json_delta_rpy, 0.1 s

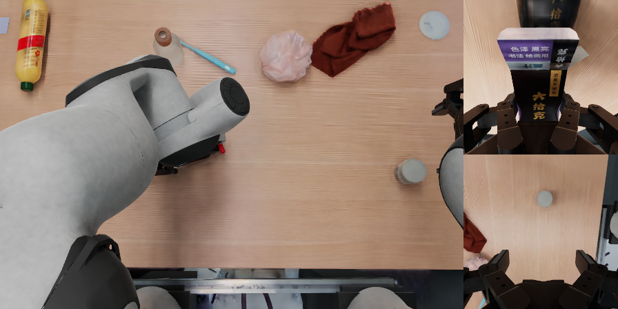R 333 -258 320, 2 0 -100, -100 0 -2, 85. L 364 258 54, -14 60 -79, -97 -23 0, 49. Camera 202 60 911, 18 1 -98, 0 -100 -1

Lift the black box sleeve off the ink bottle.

{"left": {"position": {"x": -2.4, "y": 11.9, "z": -3.4}, "rotation": {"roll": -2.5, "pitch": -0.4, "yaw": -0.1}}}
